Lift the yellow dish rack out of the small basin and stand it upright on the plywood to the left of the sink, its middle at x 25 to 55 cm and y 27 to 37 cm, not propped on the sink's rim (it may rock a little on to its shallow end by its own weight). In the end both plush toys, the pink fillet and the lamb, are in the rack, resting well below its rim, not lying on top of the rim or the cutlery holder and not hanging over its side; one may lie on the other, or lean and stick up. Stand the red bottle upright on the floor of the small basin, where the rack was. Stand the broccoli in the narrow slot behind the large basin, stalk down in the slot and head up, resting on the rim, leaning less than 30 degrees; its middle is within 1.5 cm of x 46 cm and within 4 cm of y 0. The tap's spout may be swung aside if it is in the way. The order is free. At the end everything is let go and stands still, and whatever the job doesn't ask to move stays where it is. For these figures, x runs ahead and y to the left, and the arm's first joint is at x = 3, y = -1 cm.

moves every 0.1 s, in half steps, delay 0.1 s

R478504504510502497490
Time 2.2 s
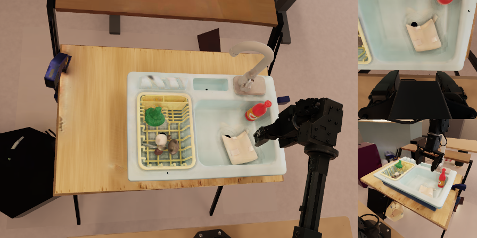C570 R576647285487598485401487499052

R460506508519506491490
R439506510530506489494
R430502512537506490500
R452498505526502491500
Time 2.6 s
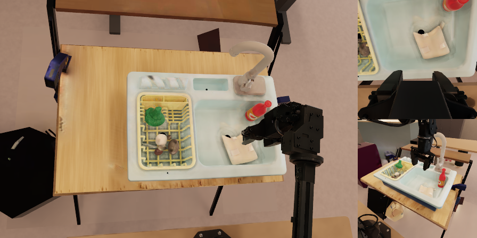C570 R568650286490599497401491503042

R453498508524502490500
R441504514533508489500
R447502509526502491500
R444500509526500491500
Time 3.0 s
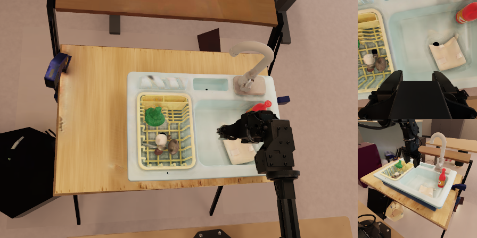C570 R556651288494599514401493507042

R438502515533506489500
R445502508526500491500
R443504508527498493500
R438508515534506490500
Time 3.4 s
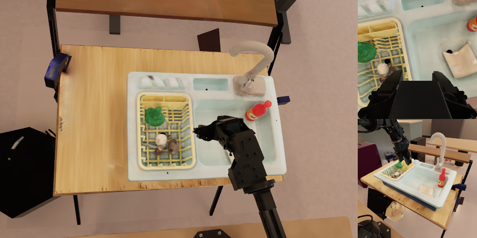C570 R546653290501595531401497512042

R440510511526500491500
R434508509526498491500
R431508514531504491500
R437512509523498492500
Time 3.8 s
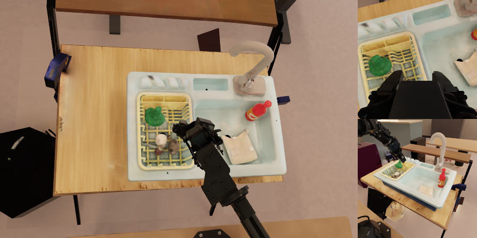C570 R536653292510586550402500520042

R440508508521496491500
R446502513524502490500
R446502510522500494500
R457502509516498494500
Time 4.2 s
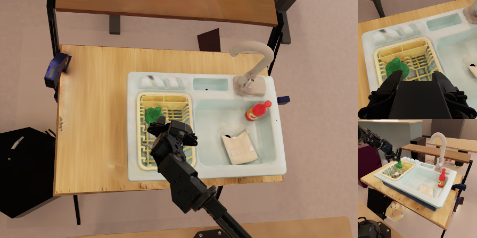C570 R525656294516577562403502523042

R470506511513498495500
R480510515515500496500
R485512514515500496500
R487510511512500494500
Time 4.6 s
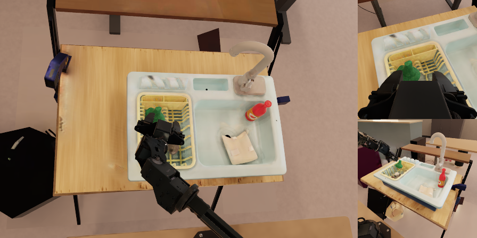C570 R521657296519570569403502525042

R487510511511500495500
R487510511510500497500
R489510509510500497500
R489510509510500497500
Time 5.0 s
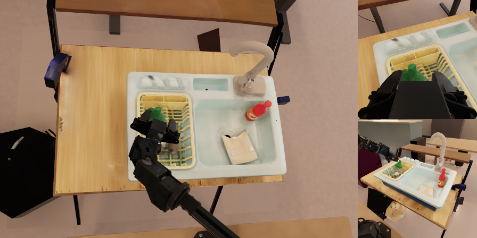C570 R519658298522565573404502528042

R491506506505498496500
R495502504
R496498502
R496498502
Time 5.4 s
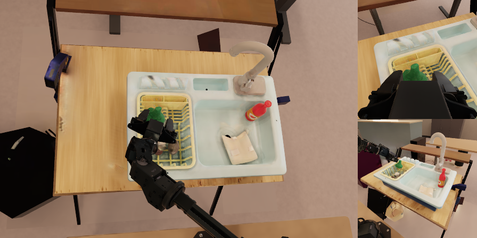C570 R518660298523563574404502528042

R498498503
R498498503
R498498503
R498498503
R498496503
R498498503
R498498503
R498498503
R496498502
R498498503
R498498503
R498498503
R496498502
hold
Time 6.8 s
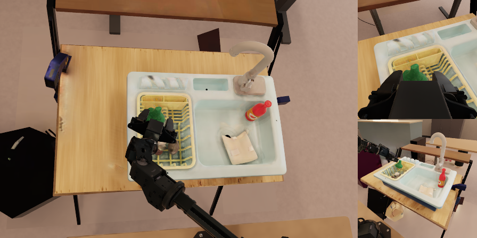C570 R518660298523563574404502528042

hold
hold
R504508515
R512520528
R513520527502500501500
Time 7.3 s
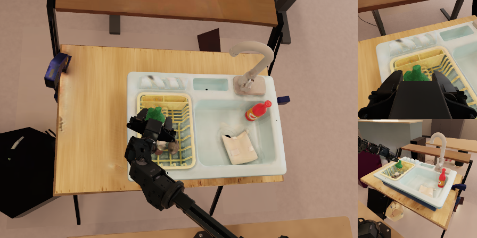C570 R518660299522562575404503526042

R516520526
R511516523
R509514519
R508510516
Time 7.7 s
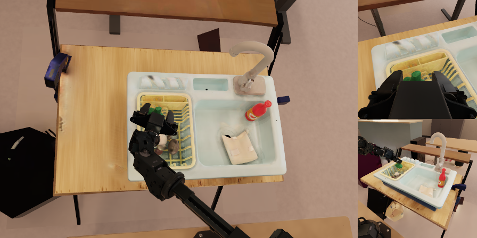C570 R519664303522562575403503526042

R506508516
R503508517
R506508516
R504504515
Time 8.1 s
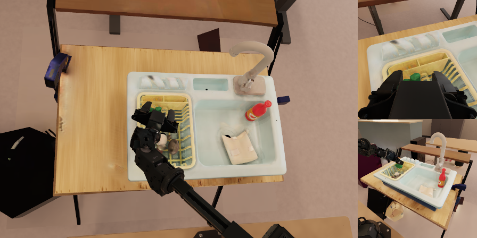C570 R520667305523562575403504526042

R505500511502502501460
R504498508502502501460
R501498506502500501473
R502500501500500500483
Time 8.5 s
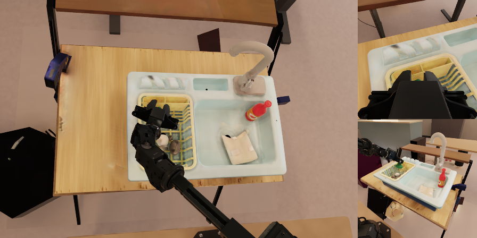C570 R520666307522562576404503526018

R502500501500500500483
R502500504502500501483
hold
hold
hold
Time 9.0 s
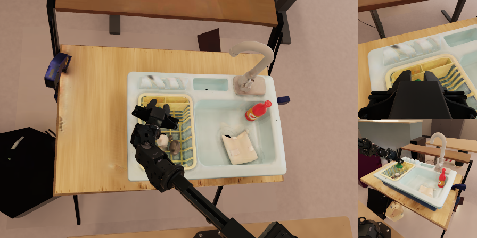C570 R520666307522561576403502526018

hold
R504460498
R505422493
R500414493488494499490
R499416492480490500490
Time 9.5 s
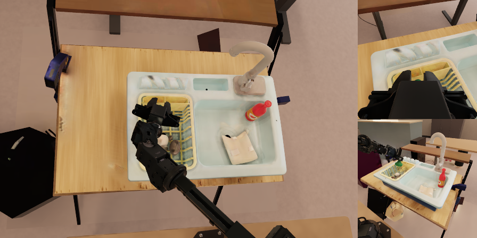C570 R520660307521563575403506522018

R480462480476490500490
R462502470471488496490
R452522463466484493490
R446528459466480493490
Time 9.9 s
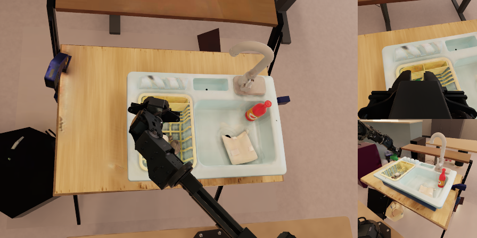C570 R516653303516576563401509514018

R445534456466480493490
R445532456465482494490
R445532456463480493490
R445534456466480493490
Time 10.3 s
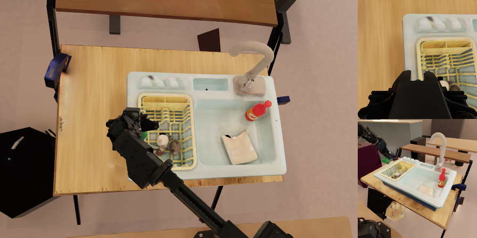C570 R506659296512587548401513500018

R445534456466480493490
R447536454464478492490
R447534454464480492490
R447534454463480493490
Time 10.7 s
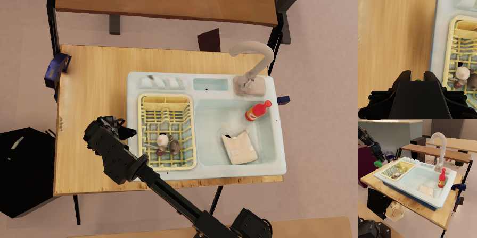C570 R496665288510596527402515484018

R447536454463478493490
R449538454464478492490
R451538455464480492490
R451538455463480493490
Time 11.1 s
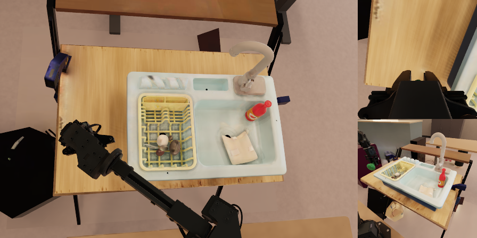C570 R484672279512599502407512467018

R456542459463478493490
R464546464466478493490
R479534478477486494490
R495534489482488494490
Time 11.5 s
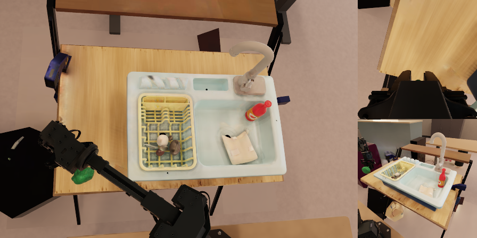C570 R477680273517597482412507454018

R502532497480488498490
R504532501480490498490
R506526502484492496490
R503520502490496497490
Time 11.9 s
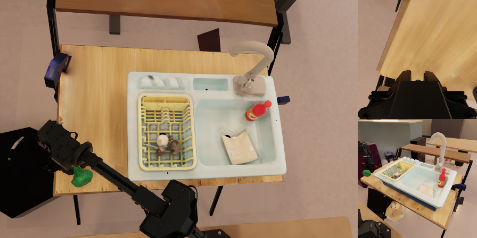C570 R476686272521594472415503447018

R500516500491496499490
R500512497493494500490
R500512497493496500490
R500512500493496500490
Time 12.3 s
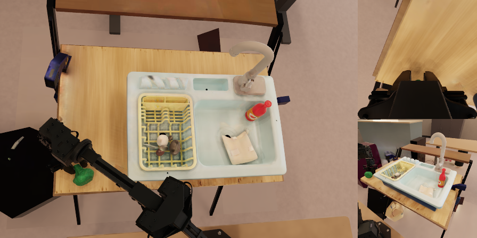C570 R476690272522593469416502445018

R500512500494496501490
R501506498494498501490
hold
hold
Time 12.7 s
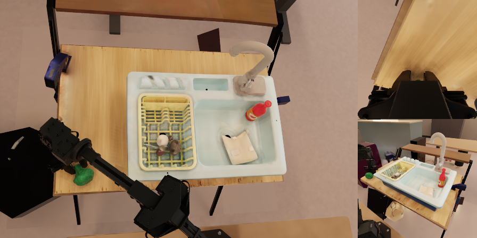C570 R476692272523592468417501445018

hold
R501498498497496500519
R501498498498498499519
R501498498498500499514
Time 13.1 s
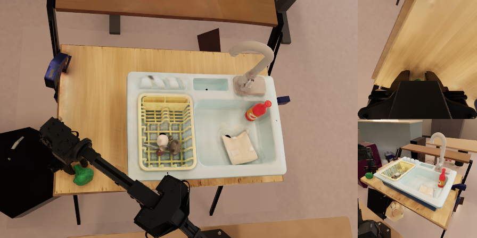C570 R476692272522592467417500444027

hold
hold
hold
hold
R499468509502500504500
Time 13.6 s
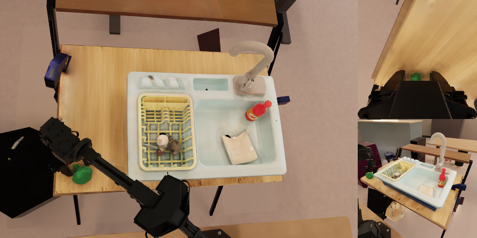C570 R476692272523592467417500444035

R494434515506500509500
R494444508516502519516
R494462498523504526516
R499462492528504530509
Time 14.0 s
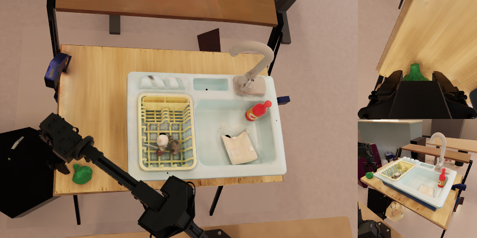C570 R476685273517594471417498445046

R504462488528504530500
R508460481529502531500
R511462478529502531500
R514466478528504530500
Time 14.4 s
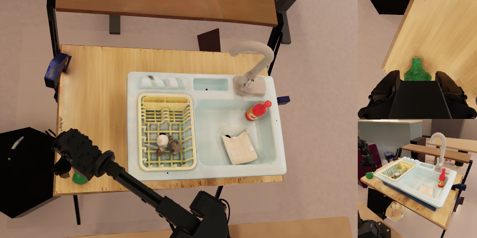C570 R477681271496599487416489447050

R514466478528504530500
R508474486519502518500
R505478486519502518500
R505484486523502524500
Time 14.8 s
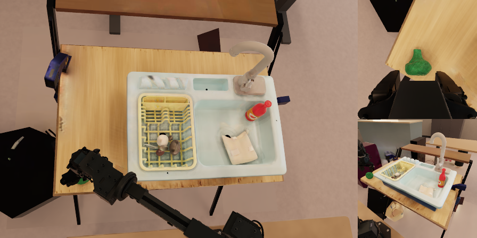C570 R480678268481598502416485447050

R506486485517500517500
R501484488519502521500
R501490488523502526500
R504492488517500517500
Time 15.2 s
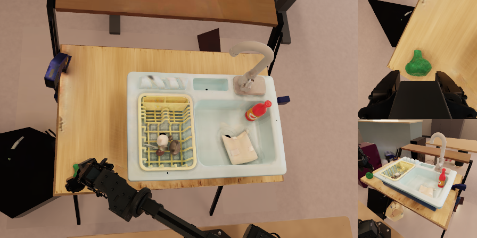C570 R481678266468594515417481447050

R499496492516500516500
R492500497519502521500
R495506494518502520500
R496500492509500511500
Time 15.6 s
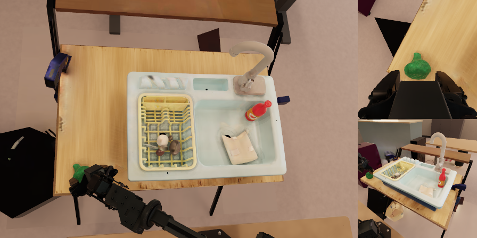C570 R482679266459587527418478447050

R497494493504498505500
R495492497
R495494497
R497492498
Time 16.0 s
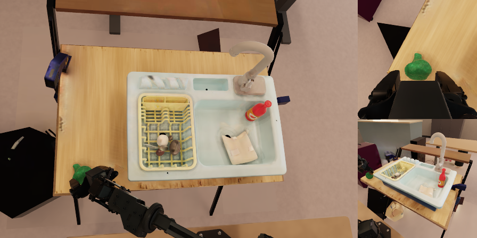C570 R482679266457585529419477447050

R496494495
R496494495
R495492497
R495492497
R497492498
R495494497
R495494497
R495494497
R495492497
R495494497
R495494497
R495494497
R495494497
R495494497
R497494498
R495492497
R498494496
R498496496
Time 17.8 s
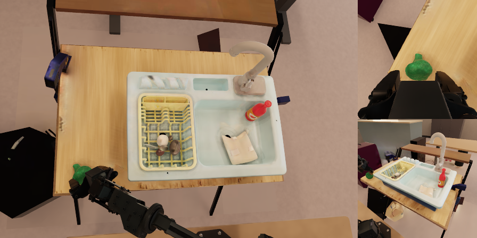C570 R482679266456585530419477446050

R498496496
R498496499
R496514502
R495530507
R499534509
R501528506
R498522506
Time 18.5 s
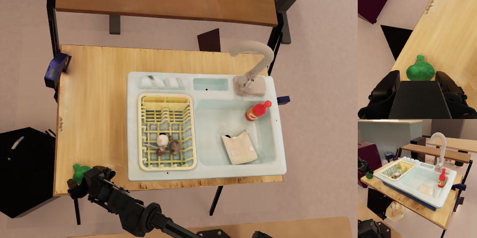C570 R480682266453583530420475445050

R495520507
R495520507
R495516507
R495516507
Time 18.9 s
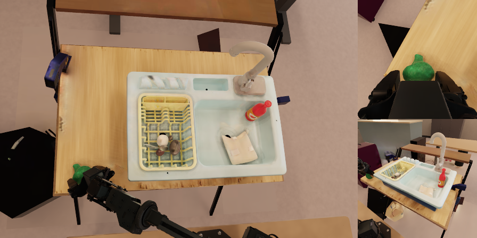C570 R480686266455584530420476445050

R493514507
R491514509
R494510508
R497504505
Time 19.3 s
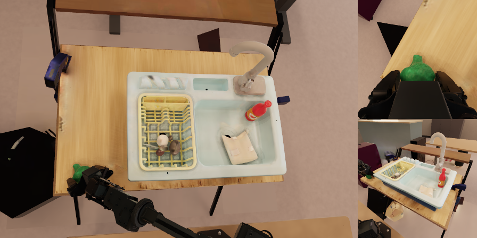C570 R479689267455585529420477445050

R497500505
R498500503499500502484
R499500504499500502484
R499500504502500501488
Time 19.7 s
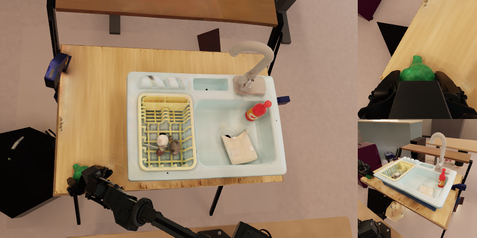C570 R479689267455585529420477445048

R499500504502500501488
R498500503502498501488
hold
R499500504
R499500504
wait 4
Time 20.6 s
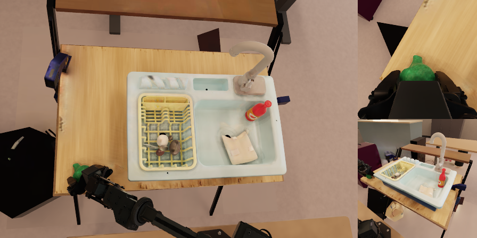C570 R479689267455584529420477445048

hold
hold
R501458498498498496490
R502416497497496490490
R502386497494492484490
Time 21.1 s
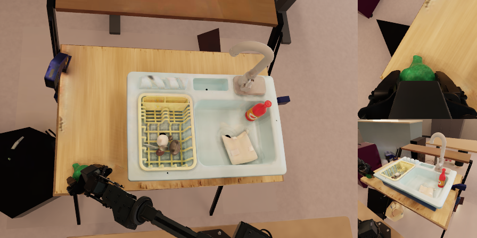C570 R479686268458586528420479443048

R500374497492484477490
R506394502489482475490
R515416506488484472490
R535438520488486469490
